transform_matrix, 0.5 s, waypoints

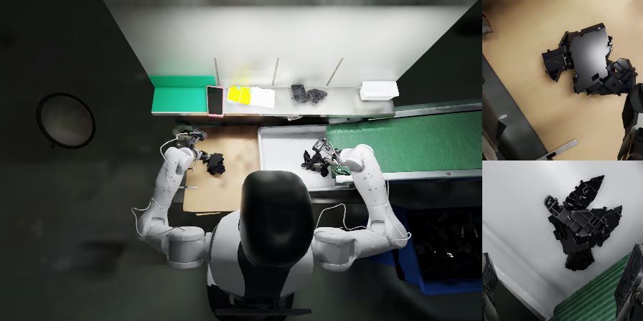R 421 -343 205, 30 36 -88, 77 -64 0, 104. L 459 272 197, 47 -27 -84, -50 -87 0, 104. Camera 47 56 1325, 30 1 -95, 1 -100 -1
right matrix: 0.569 0.766 0.299 0.421 0.677 -0.642 0.360 -0.343 0.468 -0.003 -0.884 0.205; gripper: 0.104
left matrix: 0.728 -0.495 0.474 0.459 -0.418 -0.869 -0.265 0.272 0.543 -0.005 -0.840 0.197; gripper: 0.104

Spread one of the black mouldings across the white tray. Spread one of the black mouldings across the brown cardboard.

right matrix: 0.568 0.766 0.299 0.447 0.675 -0.642 0.363 -0.347 0.471 -0.004 -0.882 0.192; gripper: 0.103
left matrix: 0.728 -0.497 0.473 0.458 -0.417 -0.868 -0.269 0.245 0.544 -0.001 -0.839 0.189; gripper: 0.103
